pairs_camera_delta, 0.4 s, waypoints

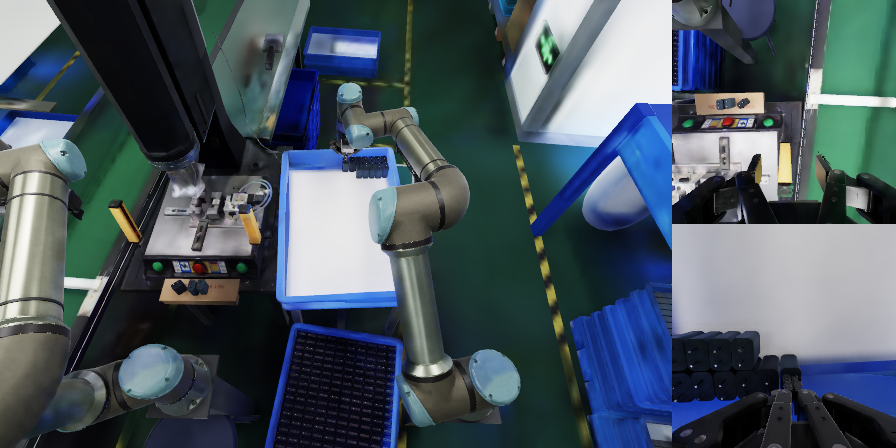R 38 -254 1348, -2 45 89, -100 -2 -1, 4. L -669 -25 881, -1 47 88, -100 -2 0, 59. Camera 1070, 1 -54 -84

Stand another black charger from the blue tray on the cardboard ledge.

R: position x=+2 y=-38 z=-57 rotation rx=-0.1 ry=+0.0 rz=+0.0 grip=-4 | L: position x=+0 y=+0 z=+0 grip=+1
